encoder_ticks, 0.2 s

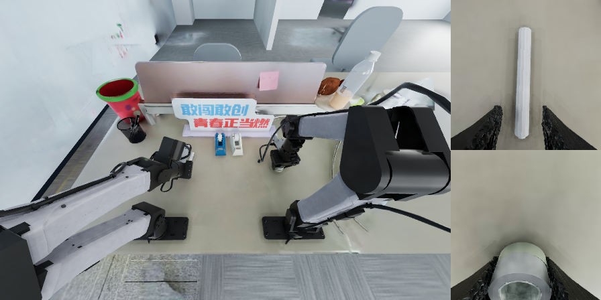R joints -2 92 47 -45 0 -10, 241 -238 15, -1 0 -100, 13 -99 0, 44. L joints -19 58 19 -20 -7 -10, 226 168 33, 51 -6 -86, -13 -99 -1, 41. Camera -61 2 567, 58 0 -81, 0 -100 0
2027,3093,2581,1531,2044,1934,44,1829,2708,2269,1815,1972,1929,41

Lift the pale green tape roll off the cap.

2026,3091,2582,1531,2044,1929,40,1829,2708,2269,1815,1972,1929,40
